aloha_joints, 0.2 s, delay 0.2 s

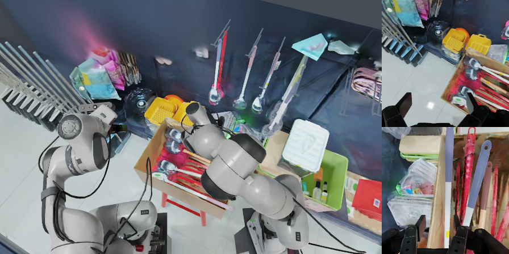R joints -97 -37 129 -126 15 141 136, 481 -99 801, 7 -35 -93, -91 36 -20, 48. L joints 6 -63 7 -162 0 126 7, 350 364 1145, 48 -1 -88, 3 -100 3, 88. Camera -154 39 1988, 51 0 -86, -5 -100 -2
[0.101, -1.099, 0.115, -2.820, 0.009, 2.206, 0.124, 1.00, -1.694, -0.642, 2.246, -2.206, 0.254, 2.466, 2.373, 0.55]

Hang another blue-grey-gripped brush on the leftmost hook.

[0.101, -1.099, 0.115, -2.820, 0.009, 2.206, 0.124, 1.00, -1.672, -0.556, 2.261, -2.297, 0.370, 2.415, 2.399, 0.55]
